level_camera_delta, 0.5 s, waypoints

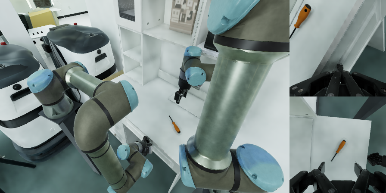R 220 602 594, 0 100 0, -65 0 -76, 75. L 36 929 466, 48 73 49, -9 60 -80, 0. Camera 870, 0 70 72, 100 0 0

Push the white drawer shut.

R500500500500500500499 L505499502500500499501
